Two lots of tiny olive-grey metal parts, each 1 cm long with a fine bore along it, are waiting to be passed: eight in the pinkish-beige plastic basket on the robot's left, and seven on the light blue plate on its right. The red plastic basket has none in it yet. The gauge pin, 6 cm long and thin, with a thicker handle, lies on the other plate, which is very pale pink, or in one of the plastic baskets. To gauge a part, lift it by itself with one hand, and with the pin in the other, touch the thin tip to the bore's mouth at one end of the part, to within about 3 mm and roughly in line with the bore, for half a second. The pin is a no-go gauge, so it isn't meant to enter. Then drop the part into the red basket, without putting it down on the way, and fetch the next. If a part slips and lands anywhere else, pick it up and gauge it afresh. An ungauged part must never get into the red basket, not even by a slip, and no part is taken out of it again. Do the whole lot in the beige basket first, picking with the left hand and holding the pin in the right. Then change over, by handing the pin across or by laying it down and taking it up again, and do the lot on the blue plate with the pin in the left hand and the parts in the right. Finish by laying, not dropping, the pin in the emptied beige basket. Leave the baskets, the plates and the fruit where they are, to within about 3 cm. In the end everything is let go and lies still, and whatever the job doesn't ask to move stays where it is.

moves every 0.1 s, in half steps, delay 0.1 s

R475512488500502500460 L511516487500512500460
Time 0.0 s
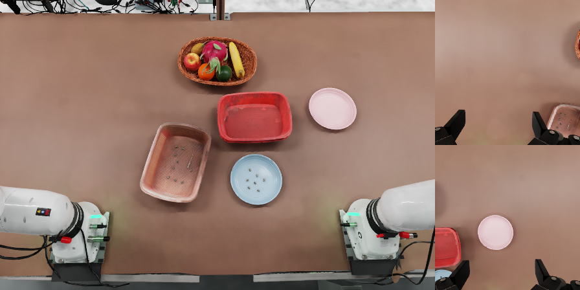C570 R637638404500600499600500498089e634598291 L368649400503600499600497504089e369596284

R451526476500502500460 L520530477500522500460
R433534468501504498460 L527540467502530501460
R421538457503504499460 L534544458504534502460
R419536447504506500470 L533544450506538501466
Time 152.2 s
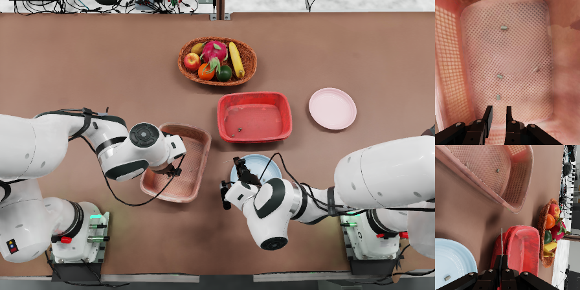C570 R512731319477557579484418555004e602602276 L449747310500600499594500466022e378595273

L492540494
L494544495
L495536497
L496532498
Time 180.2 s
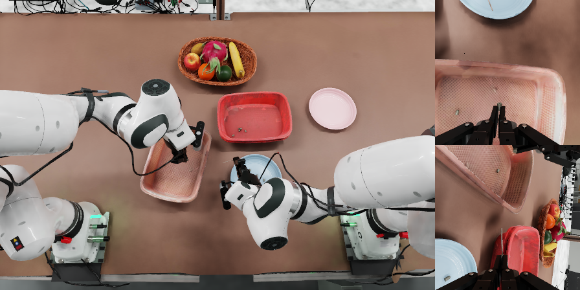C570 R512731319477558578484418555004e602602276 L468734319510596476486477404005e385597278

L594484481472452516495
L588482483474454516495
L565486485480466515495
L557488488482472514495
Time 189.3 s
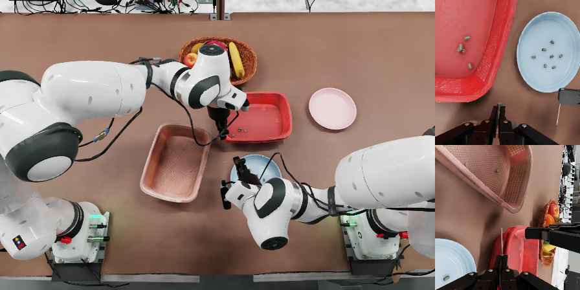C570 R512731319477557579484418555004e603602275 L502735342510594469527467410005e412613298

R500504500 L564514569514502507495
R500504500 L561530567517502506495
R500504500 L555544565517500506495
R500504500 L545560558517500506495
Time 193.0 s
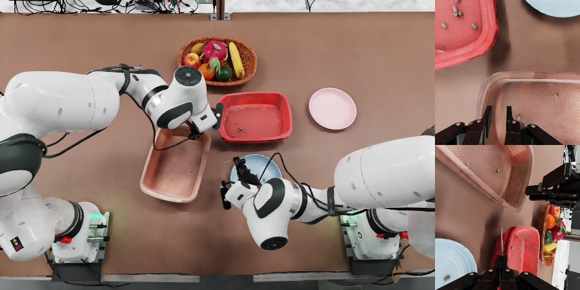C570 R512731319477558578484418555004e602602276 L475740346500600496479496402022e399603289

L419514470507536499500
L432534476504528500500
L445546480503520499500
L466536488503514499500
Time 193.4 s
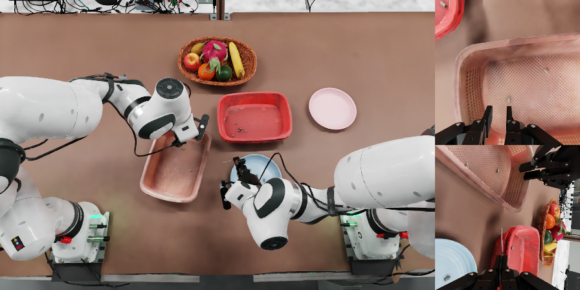C570 R512731319477558578484418555004e602602276 L463744342500600499467499406022e394600286

L480538495503510499500
L493536501503510499500
L497538505502510501500
L501540507500508500500
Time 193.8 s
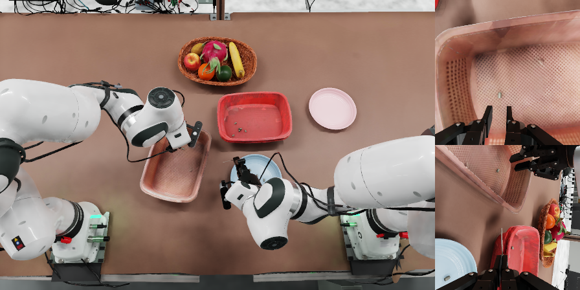C570 R512731319477558578484418555004e602602276 L458749339500600500465500406022e394600286

L505532509500508500500
L506530510500508500500
L508526511500508500500
L506526510500508500500
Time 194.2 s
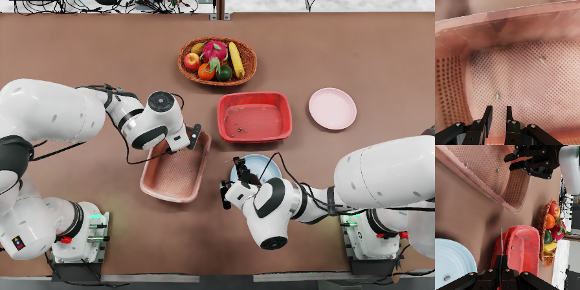C570 R512731319477558578484418555004e602602276 L457753339500600500465500406022e396602288

L507526508500508500500
L507528508500508500500
L507526508500508500500
L507520508500508500500
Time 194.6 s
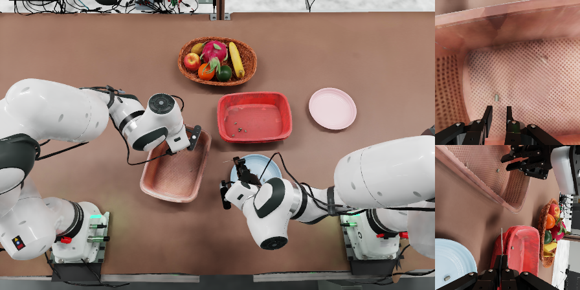C570 R512731319477558578484418555004e602602276 L457756339500600500465500406022e398602289

L509514509500508500500
L509510509500508500500
L509506509500508500500
L509506509500508500500
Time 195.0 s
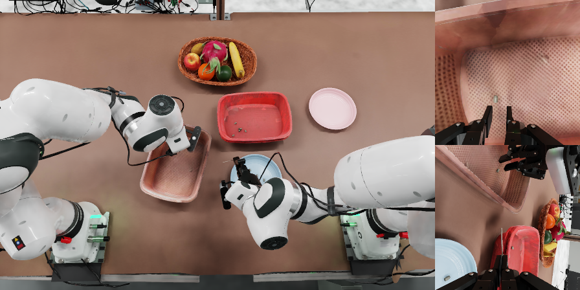C570 R512731319477558578484418555004e602602276 L457757339500600500465500406022e399603290

L508506511500508500500
L508506511
L507504508
L506504505
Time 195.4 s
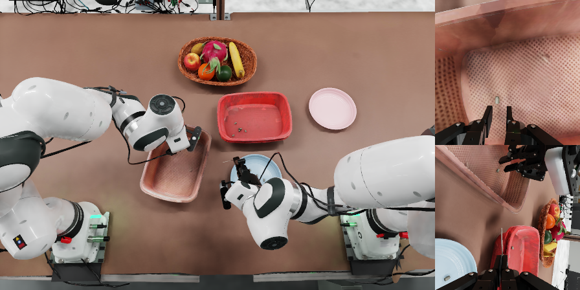C570 R512731319477558578484418555004e602602276 L457758340500600500462500407022e399603291

L504502502
hold
hold
L499496497
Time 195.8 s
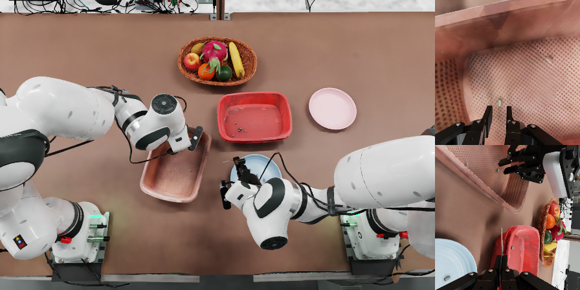C570 R512731319477558578484418555004e602602276 L458759340500600500461500408022e400604292

L499496497
L499496497
L499496497
L499496497
L499496497
L498496499
L499496497
L499496497
L499496497
L499496497
L499496497
L499496497
L498504499
L498510499
L499514502
L499518502
L499522502
L499524502
L499526502
L499528502
L501526503
L501526503
L503524504
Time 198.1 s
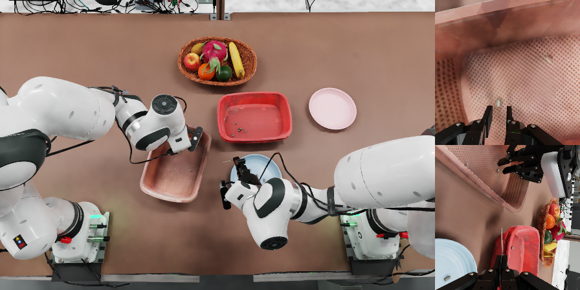C570 R512731319477558578484418555004e602602276 L458759340499600500461499408022e400604292

L503522504
L503522504
L503520504
L503520504
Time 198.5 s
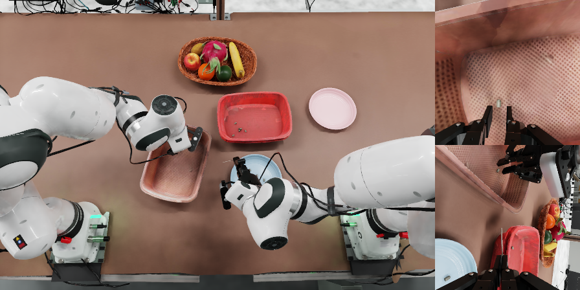C570 R512731319477558578484418555004e602602276 L458760340500600500461500408022e401605292

L501514503
L501508503
L503500504
L505496504
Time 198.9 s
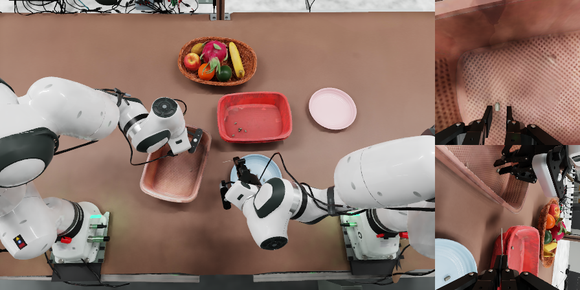C570 R512731319477558578484418555004e602602276 L458763340500600500461500408022e402606294

L505496504
L503496504
hold
hold
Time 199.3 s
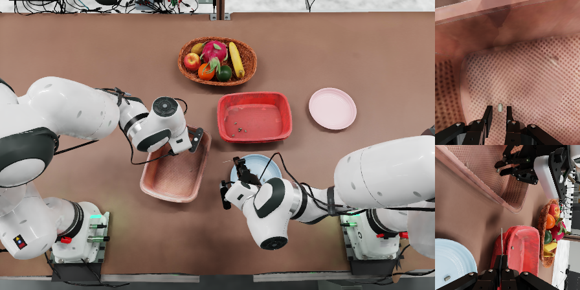C570 R512731319477558578484418555004e602602276 L459762341500600500461500408022e402606294

L496500498
L496500498
L496500498499498502478
L496500498499498502478
L496500498499498502478
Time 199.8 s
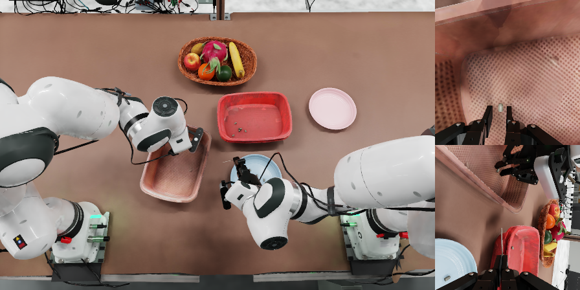C570 R512731319477558578484418555004e602602276 L459762341500600500461500408014e402606294

L496500498499498502494
L498500499500498500495
L498500499500498500495
hold
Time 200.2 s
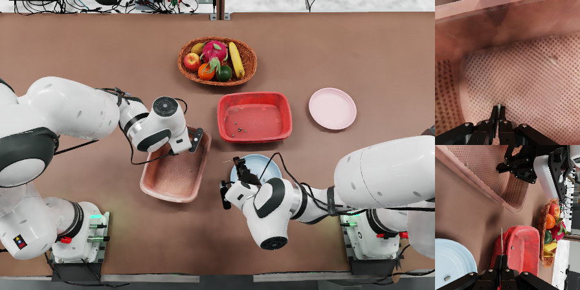C570 R512731319477558578484418555004e602602276 L458762341500600500462500408005e402606294

hold
hold
hold
L500456500496494498495
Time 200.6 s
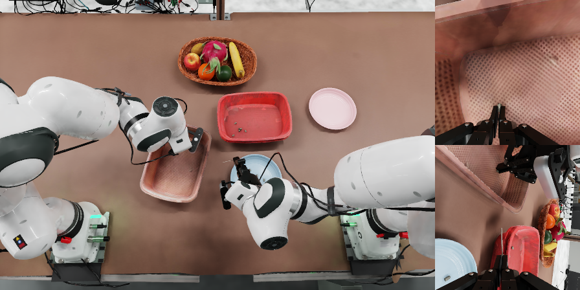C570 R512731319477558578484418555004e602602276 L458762341500600500462500407005e402606294

L500412500492486498495
L505376494484474497495
L514352485477464493495
L531360468473460491495
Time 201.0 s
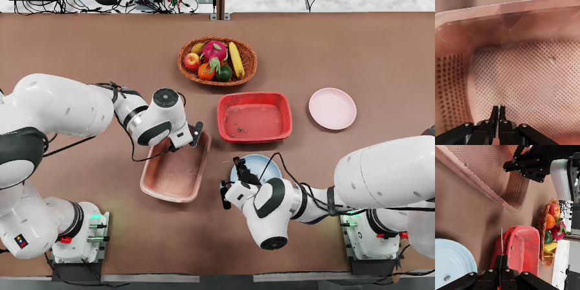C570 R512731319477558578484418555004e602602276 L458755342499600495470495405005e398603291

L545382453473458491495
L562416441475462492495
L573444433476464495495
L581464430475466497495
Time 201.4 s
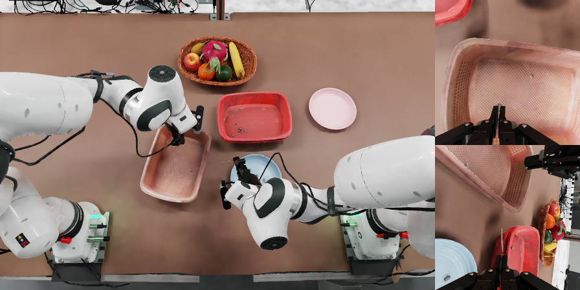C570 R512731319477558578484418555004e602602276 L463738337503599483490484402005e390599285

L585470430475468497495
L589474432475470497495
L591478435474470498495
L592482434476470499495
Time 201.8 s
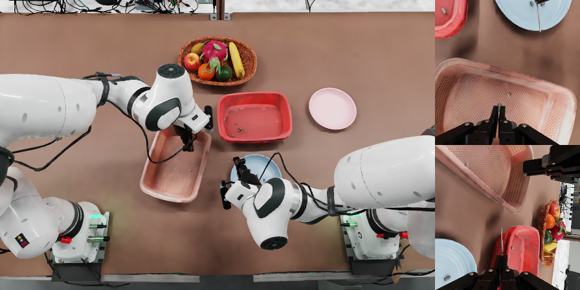C570 R512731319477558578484418555004e602602276 L473733328507596474506473404005e392599284

L591484437476472499495
L573490451480480499495
L567492459482484500495
L563494466483486498495
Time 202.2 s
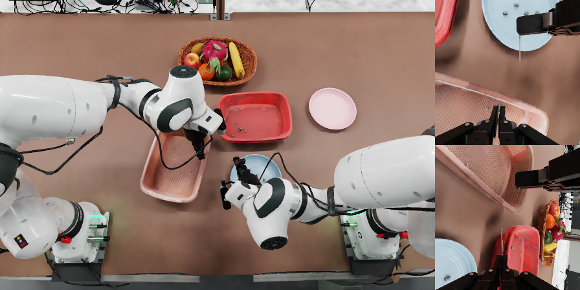C570 R512731319477558578484418555004e602602276 L482731320509594466519465408005e395601286

L562494468486486497495
L558496468486488497495
L546496474488490497495
L542500478491494496495
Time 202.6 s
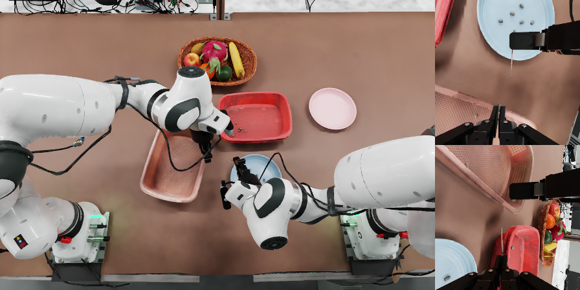C570 R512731319477558578484418555004e602602276 L488731317510592462525461411005e398602287

L539502483493496497495
L541504484494498495495
L543504485495498496495
L543506485495498496495
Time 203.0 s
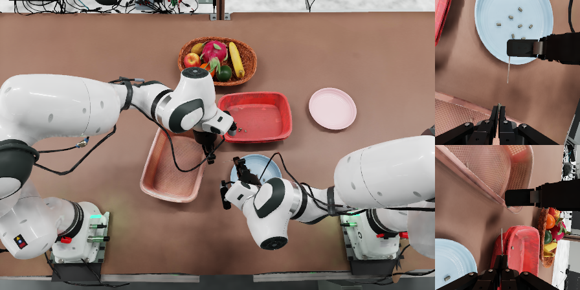C570 R512731319477558578484418555004e602602276 L490731316510592461526460412005e400603288

L542506487495498496495
L537504489495498496495
L532502489495498496495
L528500489495498496495
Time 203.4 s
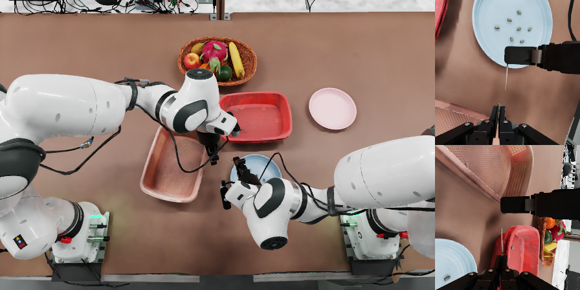C570 R512731319477558578484418555004e602602276 L492733316510591461527460412005e401604289

L523498489496500494495
L523496489496500494495
L521496488496500494495
L520498490
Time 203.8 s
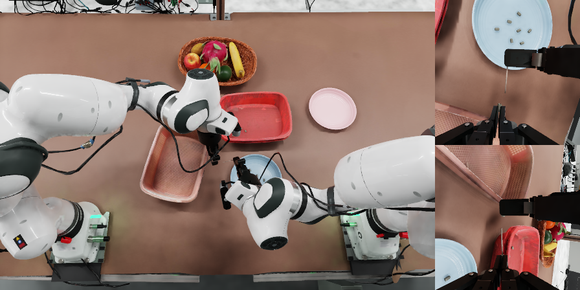C570 R512731319477558578484418555004e602602276 L493733316510591460527459413005e402604289

L514500494
L508502497
L504502502
hold
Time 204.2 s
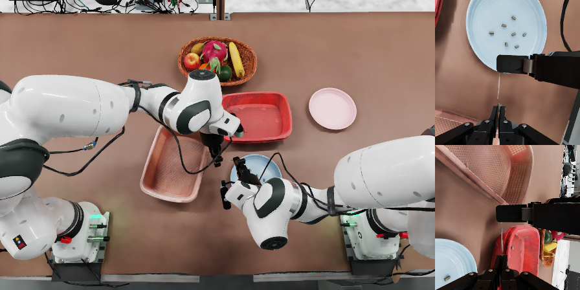C570 R512731319477558578484418555004e602602276 L496732314512590459527457414005e403605289

L498500504
L498500504
L497500505
L498500504
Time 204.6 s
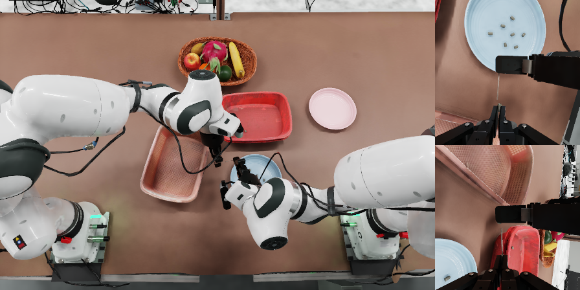C570 R512731319477558578484418555004e602602276 L496732314512590459526457413005e403605290

L498500504
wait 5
L499498502
L501496503
L503496504
L505496503
L505496503
L505498503
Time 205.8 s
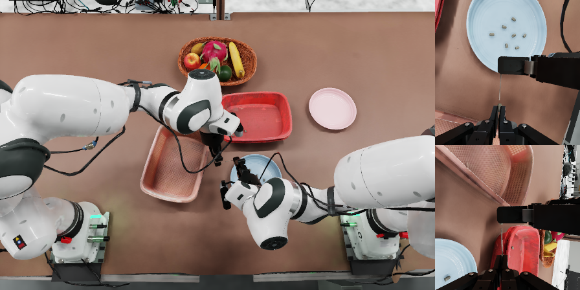C570 R512731319477558578484418555004e602602276 L496732315512590459526457413005e403605290

L505498503
L505498503
L505498503
L505498503
L505500503
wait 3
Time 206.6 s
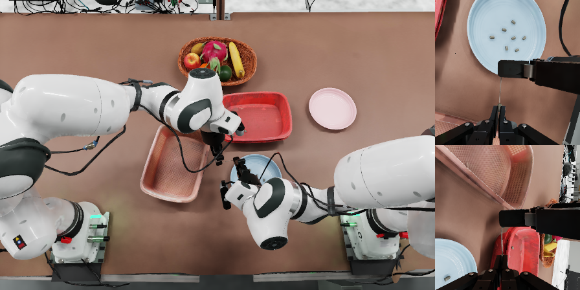C570 R512731319477558578484418555004e602602276 L497732316513591459525457413005e403605290

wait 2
L496498498
L496498498
L496498498
L496498498
hold
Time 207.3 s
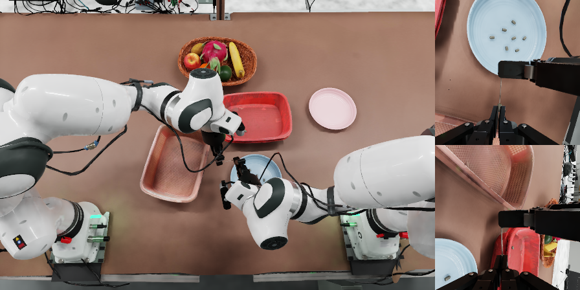C570 R512732319477558578484418555004e602602276 L497732316513590459525457413005e404605290

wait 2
L500500500
L503500504
L505500503
L505502503
L505502503
L505502503
L504502502
L505502503
L505504503
L505504503
L504504502
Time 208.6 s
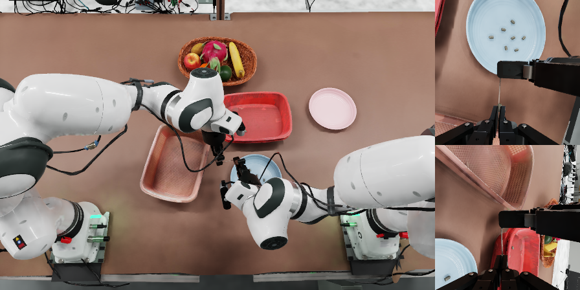C570 R512732319477558578484418555004e602602276 L497732315512590459525457413005e404605290

L504502502
L504502502
L504502502
L504502502
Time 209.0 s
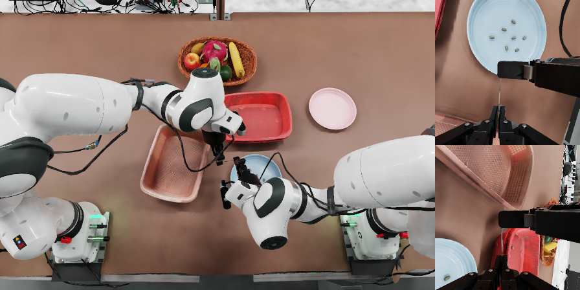C570 R512732319477558578484418555004e602602276 L497732316512590459526457413005e404605291

hold
L490502497
L477500493
L460502505
L443502517
L448502544
L457502566
R504502502 L478500578505504498495
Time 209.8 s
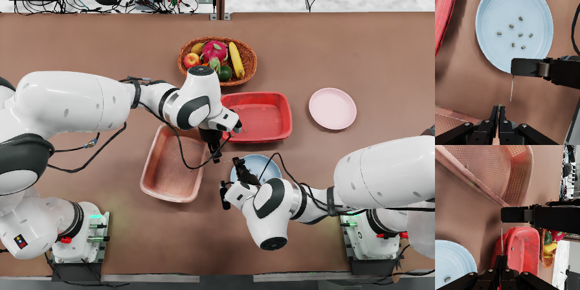C570 R511731319477558578484418555004e602602276 L494734319512590459528457414005e403606292

R504502502 L497500583504504500495
R504502502 L521502579506506501495
R504502502 L535506575508506502495
R504502502 L546508571509506504495
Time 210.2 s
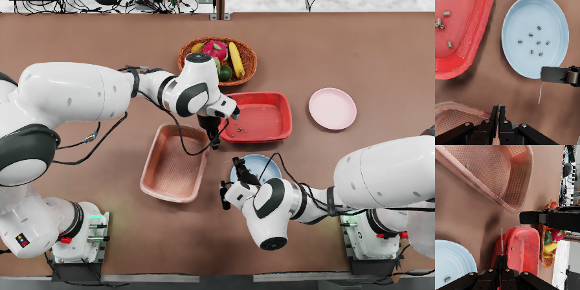C570 R511731319477558578484418555004e602602276 L494733332512592463528461412005e405608295

R504502502 L550508567510504507495
R504502502 L554506566512504508495
R504502502 L557504566512502508495
R504502502 L558508564513502506495
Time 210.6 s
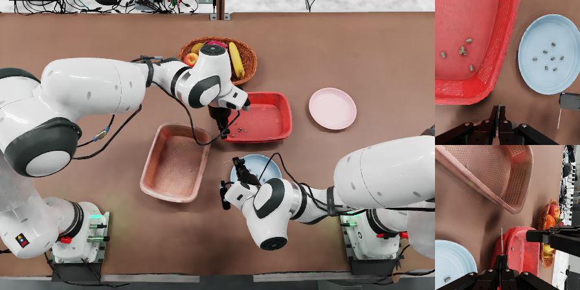C570 R511731319477558578484418555004e602602276 L503735343511595469528468409005e411614300

R504502502 L556514563514502507495
L550528562515502510495
L546540560515502510495
L537554551515502510495
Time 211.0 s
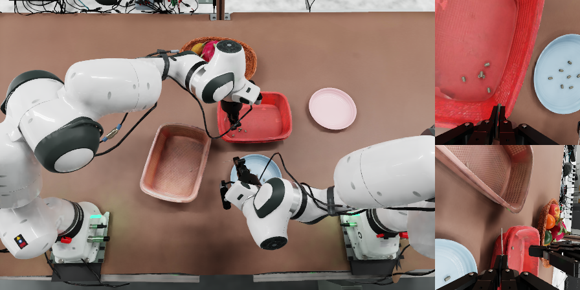C570 R512732319477558578484418555004e602602276 L511738353508597477528476407005e418621304

L529564545514502509495
L521560539513502506495
L516552535512500503495
L510528525510500503495
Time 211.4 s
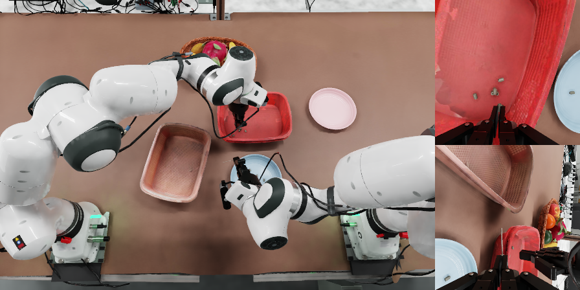C570 R512732319477558578484418555004e602602276 L516747359505598483529482406005e424629307

L506510516508500502495
R500498496497508512496 L502494510506502501517
R501498494490518524496 L499488506504502500517
R502496492487522531496 L488460505506502501517
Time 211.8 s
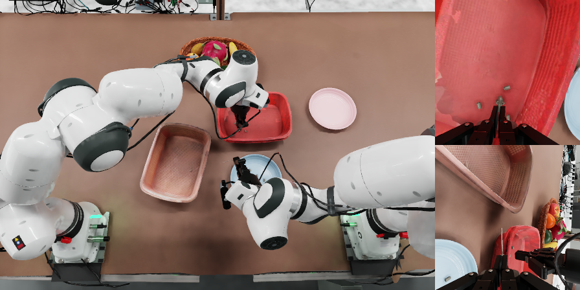C570 R512732319477558578487418556004e602602276 L517751360504599485529484406010e426632308

R503496490485524531496 L478434505510502503506
R503494488484522528496 L470414501510500503500
R503492488483524530496 L451402496509498504500
R506490487482528533496 L427400491508496506500
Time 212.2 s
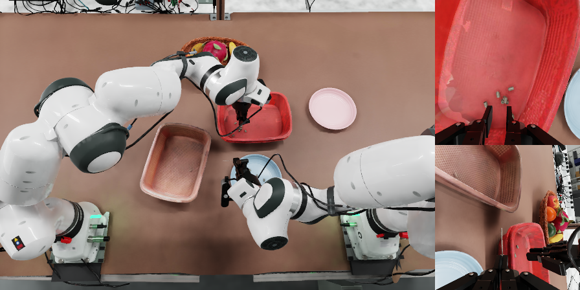C570 R512732318477558578505421561004e602602276 L518745363505599489529488405022e425630306

R507488490482524527496 L422422487505496507500
R510488489482526529496 L408438484503490508500
R510488489480530532496 L398454481501482507500
R512488490477534538496 L386470482499478506500
